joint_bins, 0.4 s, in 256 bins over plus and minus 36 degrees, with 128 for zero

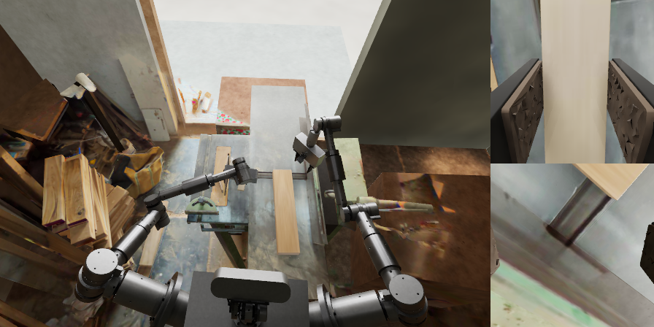R joints 163 -92 -75 -41 9 110 -119, 642 -232 141, 0 0 -100, 74 67 0, 78. L joints 24 100 -46 -65 -39 89 -60, 563 60 74, 25 -3 -97, -11 -99 1, 32. Camera -92 12 1253, 54 3 -84, 7 -100 1

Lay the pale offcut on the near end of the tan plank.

128 128 128 128 128 128 128 254 120 128 125 128 124 134 128 89
